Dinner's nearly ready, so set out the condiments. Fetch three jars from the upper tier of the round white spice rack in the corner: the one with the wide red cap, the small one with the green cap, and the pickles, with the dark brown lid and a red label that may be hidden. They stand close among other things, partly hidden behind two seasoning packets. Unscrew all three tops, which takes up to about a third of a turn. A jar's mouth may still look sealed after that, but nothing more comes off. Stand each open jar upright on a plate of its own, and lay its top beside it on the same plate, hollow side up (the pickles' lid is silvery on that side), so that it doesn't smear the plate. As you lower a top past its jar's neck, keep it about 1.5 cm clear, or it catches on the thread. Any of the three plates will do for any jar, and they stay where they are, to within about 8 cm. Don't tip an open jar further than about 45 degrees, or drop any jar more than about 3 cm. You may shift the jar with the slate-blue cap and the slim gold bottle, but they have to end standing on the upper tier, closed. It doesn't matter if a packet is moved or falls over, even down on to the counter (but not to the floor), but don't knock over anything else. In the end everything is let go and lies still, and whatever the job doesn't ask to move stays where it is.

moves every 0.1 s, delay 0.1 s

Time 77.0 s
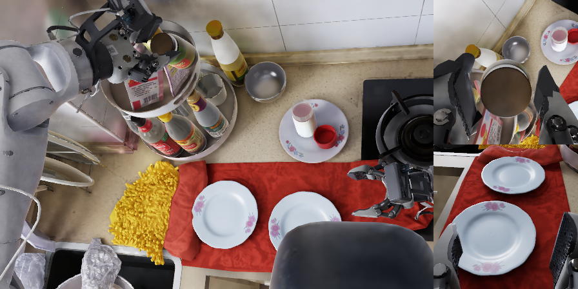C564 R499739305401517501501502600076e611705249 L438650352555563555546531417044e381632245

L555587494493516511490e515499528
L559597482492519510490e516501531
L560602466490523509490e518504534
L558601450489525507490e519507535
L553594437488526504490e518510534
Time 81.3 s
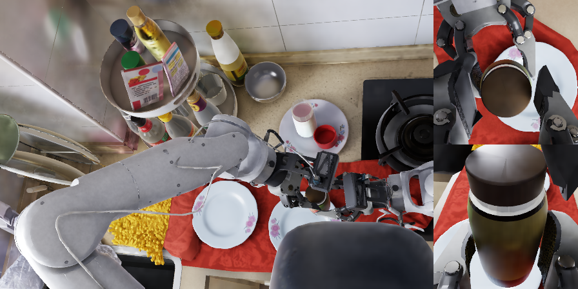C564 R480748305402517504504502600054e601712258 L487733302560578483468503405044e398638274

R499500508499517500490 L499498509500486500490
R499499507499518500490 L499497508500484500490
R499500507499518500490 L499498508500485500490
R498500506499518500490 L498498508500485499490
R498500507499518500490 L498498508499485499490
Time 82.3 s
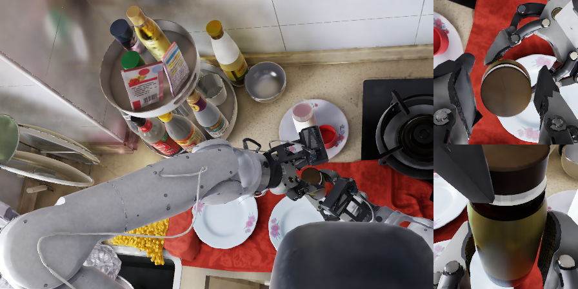C564 R481748315426518564566501575054e601721251 L486731314561578518524504403044e395633267

R495496503500512501490 L496501505499489501490
R496500502500506501490 L497496502500495501490
R496503499 L498491500
R498507500 L500487500
R496507499 L500487501
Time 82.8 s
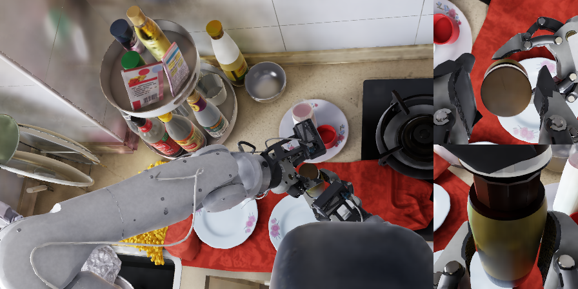C564 R480750317436518574576502565054e596726252 L485729316557578525535504407044e395632264

R493505499501498501490 L499488501498499498490
R490502498 L498489502496498496490
R490501499500498500490 L496490503492496493490
R489500498 L494490504489494491490
R489500499 L492490505488493490490
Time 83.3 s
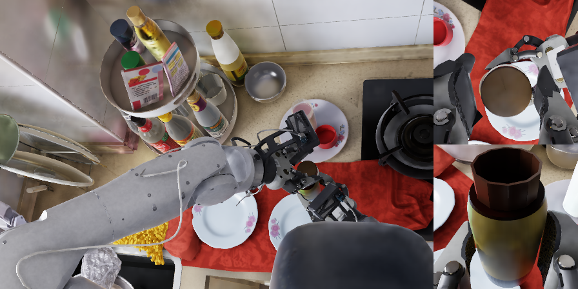C564 R476754316434518573574502567054e593728253 L484723316563575520538492408044e391633262

R489500499501498501490 L492491504488494490490
R489500499 L492492505488494490490
R490500499501498500490 L493492505488494490490
R489500499 L493492504488494490490
R489500499501498500490 L492491504488494490490
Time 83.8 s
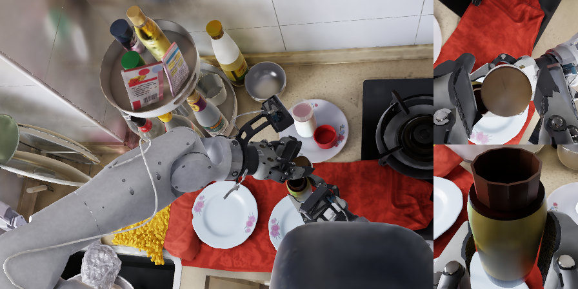C564 R472755316432518571573502569054e590730254 L481717318574566511544464417044e384638261

R490499499 L492491504488493490490
R491499499500498501490 L493492504488493490490
R492499499 L493492503487494489490
R493499500 L492492504487494489490
R495498500501499501490 L492492504488494490490
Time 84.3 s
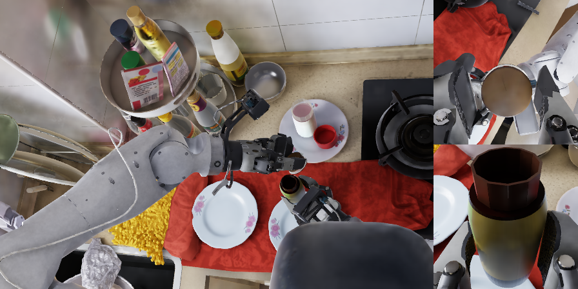C564 R468757315430518569571502570054e587731256 L478712319585552506542438434044e379643260

R496497500 L493492504488495490490
R497498500 L493491504488495490490
R496498499 L492492504488494490490
R496498499 L493491503488494489490
R496497499 L493492503487494489490
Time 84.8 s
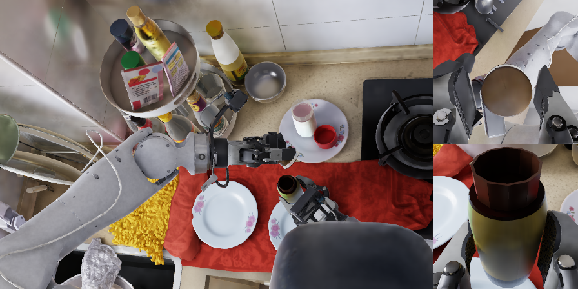C564 R466757315430518569570502571054e586731256 L475707321593536505534418454044e375648258

R497498500501499500490 L493492503488494490490
R497498500 L492492503488494490490
R497498500 L493492503488495490490
R496497500 L494493503488495491490
R497497500 L496495502493496494490
